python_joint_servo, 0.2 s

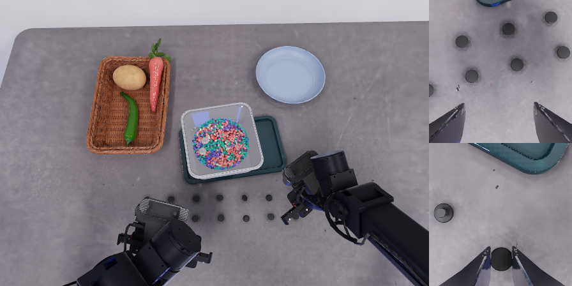R joints 14 92 51 -26 -7 -19, 326 -196 37, 32 21 -92, 57 -82 1, 15. L joints -50 80 55 -40 -17 -33, 235 84 115, 46 -13 -88, -26 -96 1, 49. Camera 143 4 774, 40 -1 -92, -4 -100 0
right.servo_j([0.248, 1.609, 0.886, -0.457, -0.123, -0.332])
right.gripper.move(0.015)
left.servo_j([-0.881, 1.401, 0.954, -0.700, -0.295, -0.572])
left.gripper.move(0.049)

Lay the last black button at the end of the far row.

right.servo_j([0.248, 1.599, 0.884, -0.455, -0.131, -0.327])
right.gripper.move(0.000)
left.servo_j([-0.884, 1.396, 0.948, -0.703, -0.312, -0.574])
left.gripper.move(0.050)
